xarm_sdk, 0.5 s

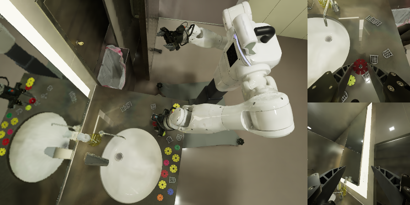R 386 -132 312, 71 48 51, 49 -86 13, 60. L 445 239 66, 39 -16 -90, -35 -94 2, 38. Camera 479 437 1071, -3 -31 -95, -100 10 0
right.set_servo_cartesian([385.6, -132.5, 312.4, 14.4, -58.1, -162.8])
right.set_gripper_position(596)
left.set_servo_cartesian([444.5, 239.1, 65.6, 179.0, -25.2, -20.2])
left.set_gripper_position(382)

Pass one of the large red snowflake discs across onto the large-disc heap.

right.set_servo_cartesian([378.9, -68.9, 268.4, 20.1, -64.5, -162.0])
right.set_gripper_position(585)
left.set_servo_cartesian([414.7, 252.9, 86.0, 179.0, -25.2, -20.3])
left.set_gripper_position(339)
